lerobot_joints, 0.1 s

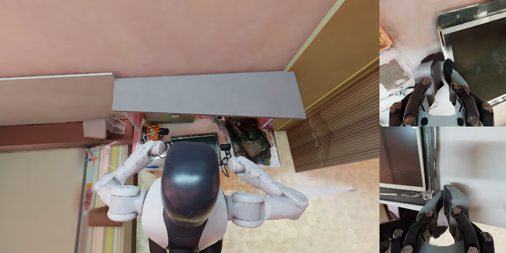R joints -74 -21 37 -119 -17 34 41, 267 -237 10, 23 20 -95, 16 -97 -16, 0. L joints 72 -54 -47 -103 32 33 -52, 356 139 14, 29 -29 -91, -7 -96 28, 0. Camera 50 -12 1342, 33 2 -95, 5 -100 0
{"right_j1.pos": -74.1, "right_j2.pos": -21.4, "right_j3.pos": 37.2, "right_j4.pos": -119.2, "right_j5.pos": -16.7, "right_j6.pos": 33.9, "right_j7.pos": 40.9, "right_grip.pos": 0, "left_j1.pos": 71.9, "left_j2.pos": -54.0, "left_j3.pos": -46.6, "left_j4.pos": -103.0, "left_j5.pos": 31.6, "left_j6.pos": 33.0, "left_j7.pos": -52.1, "left_grip.pos": 0}

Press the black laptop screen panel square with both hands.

{"right_j1.pos": -74.8, "right_j2.pos": -21.3, "right_j3.pos": 37.4, "right_j4.pos": -119.7, "right_j5.pos": -16.6, "right_j6.pos": 34.4, "right_j7.pos": 39.7, "right_grip.pos": 0, "left_j1.pos": 71.2, "left_j2.pos": -54.0, "left_j3.pos": -46.3, "left_j4.pos": -102.4, "left_j5.pos": 31.6, "left_j6.pos": 32.4, "left_j7.pos": -52.5, "left_grip.pos": 0}
